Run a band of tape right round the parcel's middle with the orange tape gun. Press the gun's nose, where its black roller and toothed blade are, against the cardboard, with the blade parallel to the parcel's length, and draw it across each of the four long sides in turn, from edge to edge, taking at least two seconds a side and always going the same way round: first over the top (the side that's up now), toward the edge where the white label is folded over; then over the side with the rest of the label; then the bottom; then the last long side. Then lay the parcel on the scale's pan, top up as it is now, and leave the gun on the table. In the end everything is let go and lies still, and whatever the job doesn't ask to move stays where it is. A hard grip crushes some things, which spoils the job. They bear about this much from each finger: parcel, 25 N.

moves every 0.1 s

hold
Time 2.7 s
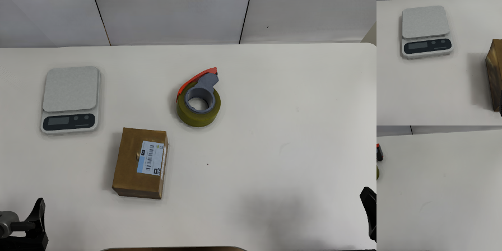C565 R580621285491549586599511504100 L423629282491554584600505508100

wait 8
R498502502498500501460 L500502501498498497495
R495503505496499503460 L499503503496496495495
R491506508492499505460 L499505505493493491492
R489508512489499507460 L499506507491491488492
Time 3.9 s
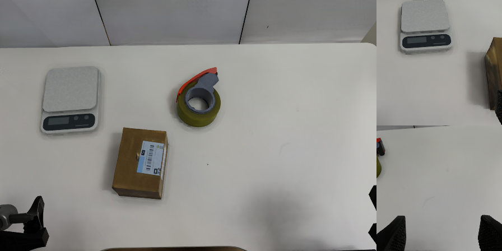C565 R578623286488554583599514505046 L423631283491559580599500512091

R486508514488500509460 L499507508490488485492
R485507516488500510464 L499506509489486484492
R484507517488500510479 L499505510489485484492
R484506518488501510500 L499504511489485484492
R483506518488501511500 L501505511490484483492
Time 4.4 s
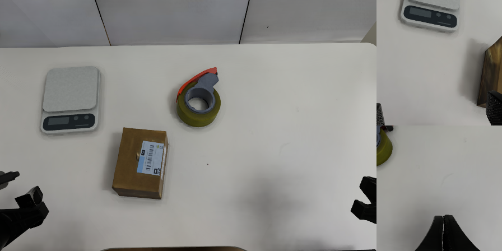C565 R572629291480569570596527500000 L422636286491574567593484532076

R483505518488501511500 L502505511490483483492
R484504518489501510500 L503505512490483484492
R484504519489503510500 L504504513490483485492
R483505519488503510500 L505504513490483485492
R482506519488503511500 L505505514491482486492
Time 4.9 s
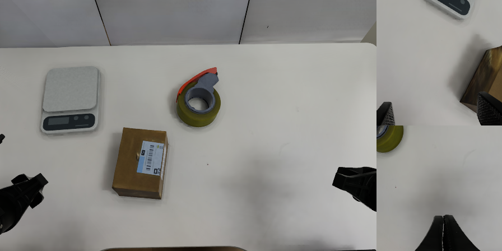C565 R565633296471579554591540491000 L423640289495586551579472555061

R484507519489503510500 L506505514490482486492
R482506518489503510500 L504506514490481487492
R482506518489503510500 L505506514490482488492
R481507519489503510500 L507506514491481487492
R480507518489503510500 L509506514491480487492
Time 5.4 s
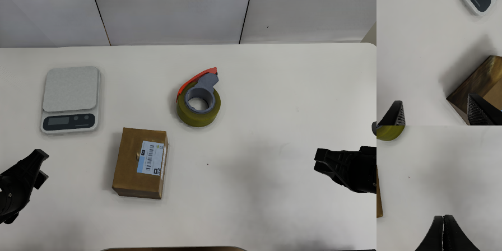C565 R558638301463584541586548480000 L425644292498593536560472575048

R479508518489503509500 L509506515490480487492
R479508518489503509500 L509507515490480488492
R478508518489504509500 L510508515490480488492
R477508518489504509500 L510508515490479488492
R476509517489504509500 L510508515490479488492
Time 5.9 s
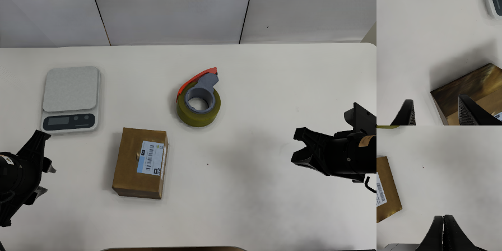C565 R549644306453585524578553466000 L428649297506598520531479593031

R476509517489504509500 L510508516490479489492
R475510516489504509500 L511508516490479489492
R474509516490504508500 L511508516490479489492
R473510516490504508500 L511509516490478489492
R473511515490504507500 L510508516490478490492
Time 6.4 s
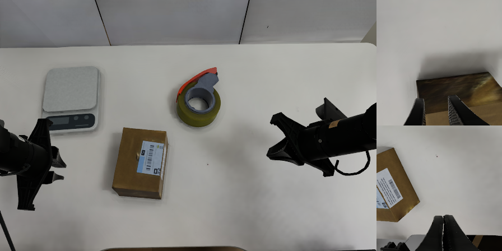C565 R538649310445583511570553453000 L432654301516598506502493600016

R472511515489504507500 L510509516489478490492
R472512514489504507500 L510509517489478490494
R471512514489505507500 L511509516489478490495
R470513514490505507500 L511509516489478490495
R470513513490505506500 L511509516489478490500
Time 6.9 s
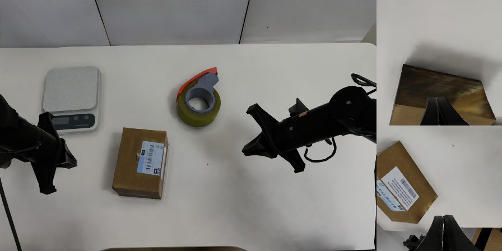C565 R527655314438579500563550440000 L437659306528596497474510596000

R469513513490505506500 L511509517488479490500
R469513512490505506500 L511509517488479490500
R469513512490505506500 L511509518488478491500
R469514512489505506500 L511509517488478491500
R469514512489505506500 L511510517488478491500
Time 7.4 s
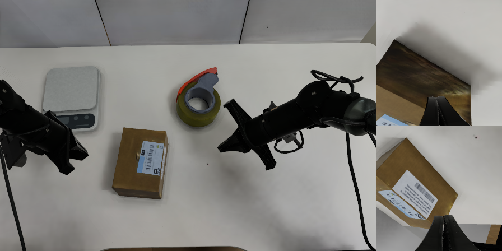C565 R515662318433574493555544429000 L441663312540591492451529582000

R469514511489505506500 L511510518488478491500
R469513510490505506500 L510509518488479491500
R472512508491504506500 L509508517489481492500
R477509506493504505500 L507506513491484493500
R481507505494503504500 L506504511492487494500
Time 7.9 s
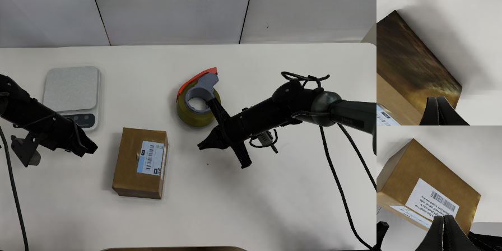C565 R504668321428568489547538421000 L444667318551585490437545563000

R484505504495502504500 L505503510493489495500
R486504504496502503500 L505502509494490496500
R488503503496501503500 L505502507494491496500
R490502502497501502500 L504501505496493497500
R491502501497501502500 L503501505496494497500
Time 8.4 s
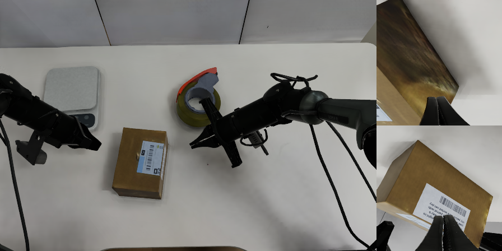C565 R500670322426566489544535418000 L446669320555583490433551554000

R490502501497501503500 L503501506496494497500
R489502501497501503500 L503501506496493496500
R490501502497500503500 L503501505496494497500
R493500501 L502500504497495497500
R495499500 L501499503498497498500
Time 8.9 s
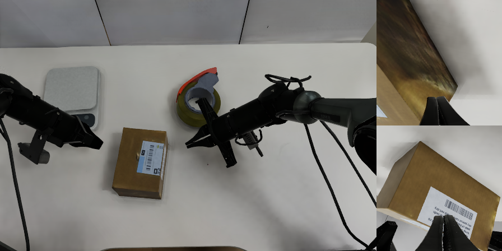C565 R498671323425565488542534416000 L447670321558581490432554549000

R497498498 L501498503498497498500
R497498498 L501498502
R497498498 L501498502
R497498498 L501499501
R497498499
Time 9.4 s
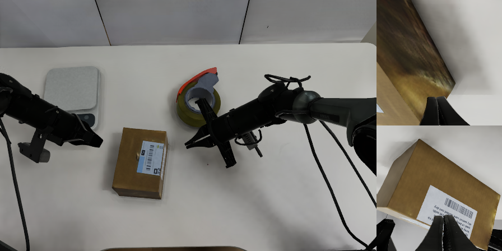C565 R497671323424564487542533416000 L447670322559581491431555547000

R498498500 L501499499
L501499499
hold
hold
hold
R495505499 L504505499
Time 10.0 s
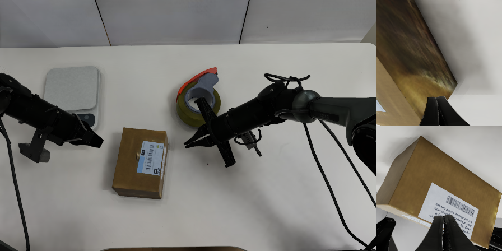C565 R497671323424563487542534416000 L447669322559580490431556546000

R490510498 L507509498
R483517497500501499500 L513517497
R478522498 L518524495500502500500
R478523500 L519526495
R480521501 L518525496
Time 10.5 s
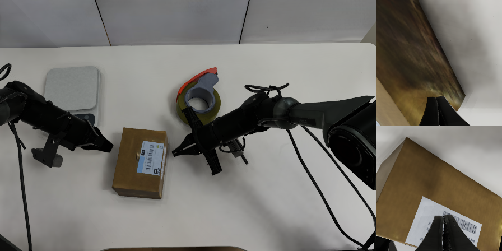C565 R489678320424563485543531415000 L452676321560579489432558545000

R484516502 L514521497
R488513503 L512517498
R487502505504501500500 L513509495501502500500
R485493507505500502500 L516502492500503498500
R488486508509497502500 L511494495505506498500
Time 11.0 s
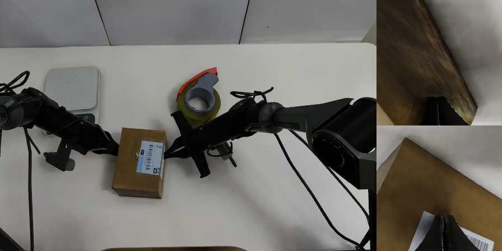C565 R483680320423563486542533416000 L457680320561579489433558546000

R492483509512495502500 L506488499509509498500
R492476510517492502500 L504481502514514498500
R490469511521489503500 L502476505517517497500
R488465512523488503500 L500473507519518496500
R487465513524488503500 L499473508519519496500
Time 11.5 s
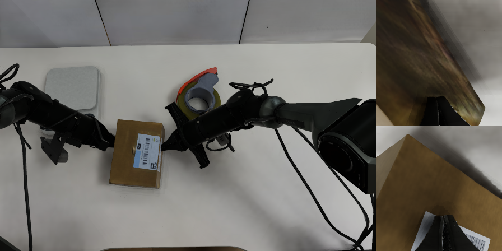C565 R482675323424564489549547427000 L456674324561579495441550563000

R487466514524488503500 L499475508519520497500
R486468515524488503500 L500476509519520497500
R485471515524488502500 L499478509519521497500
R485473515524489502500 L499481509519521496500
R485476514524489502500 L499483508519521496500
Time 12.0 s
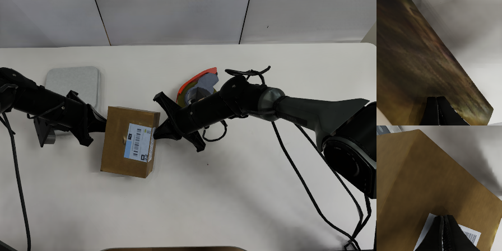C565 R477666329423564494559566454000 L451666331563578503461528588000

R485478514524489502500 L499485508519521496500
R485480514524490501500 L499487507519520497500
R485482513524490501500 L499489506519520497500
R485484511525489500500 L499494502519519497500
R484485508525488501500 L499496500519519497500
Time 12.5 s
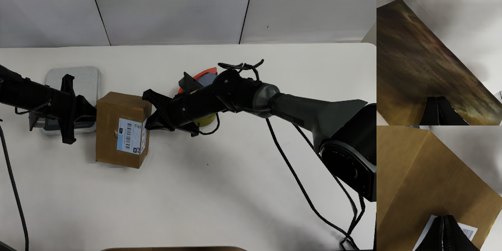C565 R473662332423564500563575480000 L447663336564576508481506598000

R486490503524488500500 L499498498520518497500
R487494498523488499500 L500499495520518497500
R488495495523488499500 L501502490520517497500
R488496492523487500500 L502504487520517498500
R489498487523486500500 L503506483521516498500
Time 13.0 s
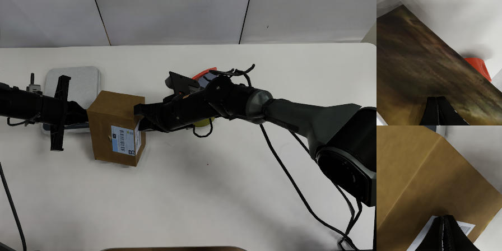C565 R469663331424564504564575516000 L443664335568571515503477597000

R489499484523485499500 L503506480522515499500
R489498482523485499500 L504505478522514499500
R490496482523485500500 L504504478522514499500
R490494483522485500500 L505503479521514499500
R490494484521486500500 L506502480520514499500
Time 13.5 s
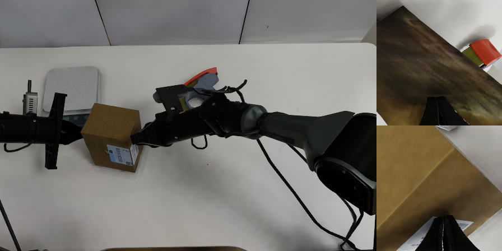C565 R467666324424565505559565548000 L441667328571566524517451585000

R495495489515491500500 L504502487514510500500
R500497493509495500500 L501502494508506501500
R507495497504498500500 L496499498504503501500
R511493499503499500500 L491497500502501502500
R513493499 L488496501
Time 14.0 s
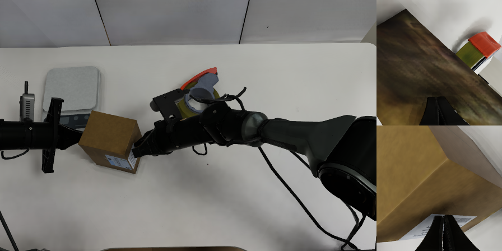C565 R468666320424565505555561557000 L439667328571565527521443580000

R518488500 L484491498
R523483501 L481486494
R518485502 L486489493
R511491502 L493493495
R506496501 L498497497501502502500
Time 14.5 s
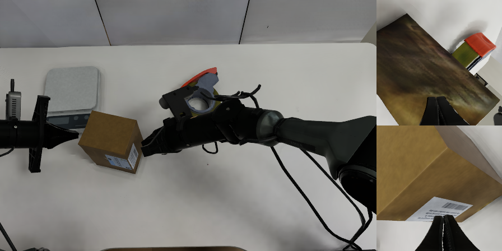C565 R472662320423564505555561557000 L434664327571565527521443580000

R505498501 L499498498501502502500
R505498502 L499498498501501502500
R505498502 L499498498502501502500
R504498502 L499498499
R503499501 L500500498
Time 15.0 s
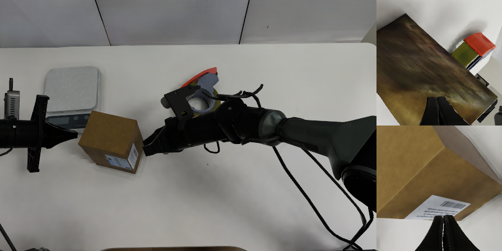C565 R473661320423564506555561557000 L434663327571565527522443579000

hold
hold
hold
hold
hold
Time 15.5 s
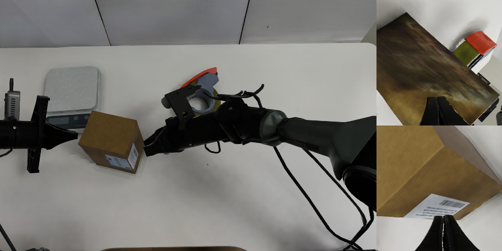C565 R474661320423564506555560558000 L434663326571565527523443579000

hold
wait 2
R504498503497502499500 L497498500499500502500
R508497505495505498500 L495496499498500503500
R512498508490509498500 L495494499497499506500
R512499510487511498500 L495493501496498507500
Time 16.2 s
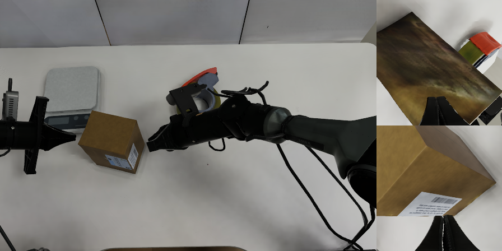C565 R477661322425566506560562551000 L433662325568568526525445580000

R513501512485514498500 L495492503496497509500
R513501514483516498500 L496492504495497510500
R514501516483517497500 L498491504495496511500
R514501517483518497500 L499491504495496511500
R514502517483518496540 L500490504496496511540
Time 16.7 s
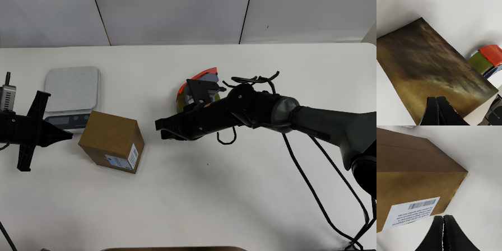C565 R484663327431572507571567522005 L432659324558579522529455584007

R514503516483518496540 L500489504496496511540
R514504516483518495540 L501488504496496510540
R515506516483518495529 L503487504496496510540
R515507516483519494515 L505488503496495510540
R515508515484519493506 L506488503496495510537
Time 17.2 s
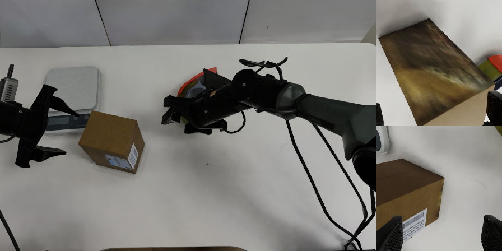C565 R490663334438578507577562489059 L434655323546587517532466588086

R514508515484519493500 L507488503496495509521
R514508514485519493500 L508488503497495509508
R514508514485520492500 L510488503498495509500
R514508513485521492500 L511489503498495508500
R514507512486521492500 L512489504499495508500
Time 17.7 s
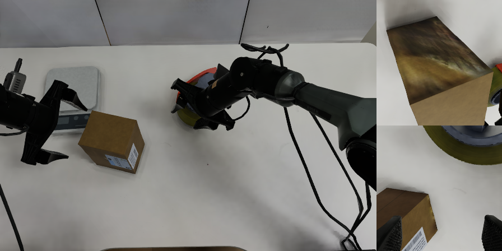C565 R496665339449586506577548458060 L437651322534593514532475592100

R514507512487521492500 L512490505499494508500
R513507511488521492500 L513490505500494508500
R512508511488522491500 L514491505501494507500
R512508510488522491500 L514491505501495507500
R512508510489522490500 L515492506502495507500
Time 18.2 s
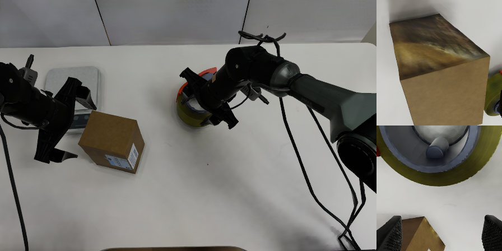C565 R502667343462592505566531432060 L443649322523597512529481594100

R512507509489522490500 L516493507502495507500
R513507508490522490500 L516495506502494507500
R512507507491522490500 L516496507502494506500
R511506506492520490500 L515498507502495506500
R508506504494516492500 L512500507501496505500
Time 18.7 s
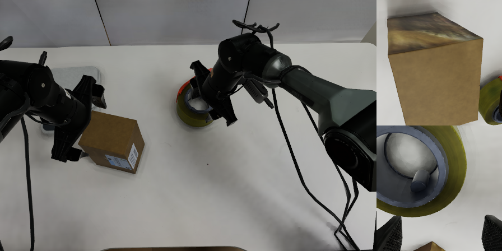C565 R507668346476597503547514413060 L448648322512598513526484595100

R506505503495513493500 L510501507501497504500
R505505502496512494500 L510501507501497503500
R504505502496512494500 L510501507501497503500
R503505502497511494500 L511502507502497503500
R503505502497511494500 L510502506502497503500
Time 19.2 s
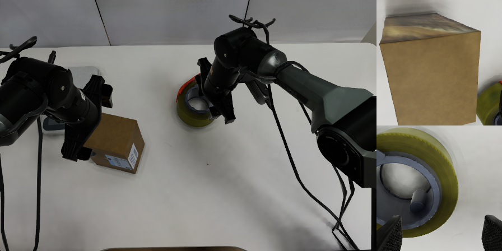C565 R510669348484599501534507406060 L451649323507599514524485596100

R501505500498507496500 L508501506502498502500
R499504499499504498500 L506500507
R497504499 L505499507
R496504499 L504499507
R496504499 L504499506
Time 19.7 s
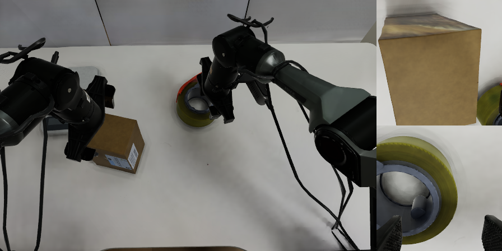C565 R511669348487599501530505405060 L452649323505599514523485596100

R496504499 L504499506
R497503499 L504499505
R498502500 L503499503
L501500502
hold
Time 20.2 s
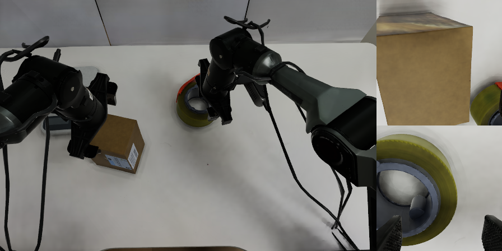C565 R510670347487599501530505405060 L453649324505599515523484596100

hold
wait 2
R499508500499500499500 L500507500498500501500
R499517500499499499500 L500515501495500502500
R498524499 L500521501493500503500
R497526500500499499500 L499522501493500503500
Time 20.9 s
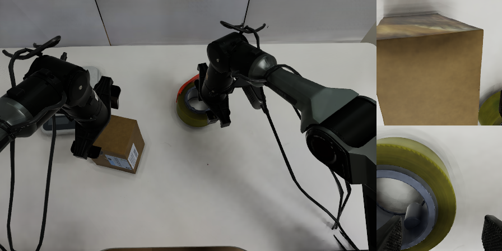C565 R510675347489599499530503405060 L453654325503599510524490597100

R498521500 L499516501495500502500
R498518500 L499514501496500502500
R499516500 L499512500497500501500
R499515500 L498511500497500501500
R499513499 L498510500497500501500
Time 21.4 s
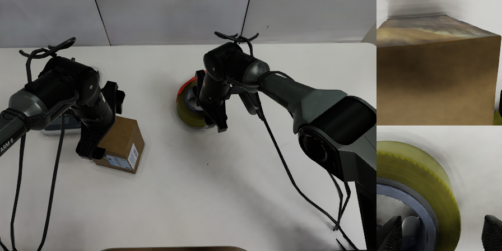C565 R509681347489599499531503405060 L453659325501600505524495597100

R499512499 L498510499497500501500
R499512499 L498510499497500501500
R499512499500499499500 L498509499497499501500
R500510499 L498507499
R500508500 L498506499
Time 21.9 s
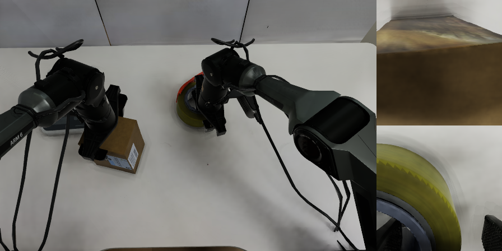C565 R509685346490600499531502405060 L453663325500600501524499597100

R499504501500500501460 L498503499499500500495
R499502501500500501460 L498502499499500500495
R499501502501500501460 L498502498499500500492
R499501501500500501473 L498501498499499500492
R500501501500500501473 L498501498499499500492
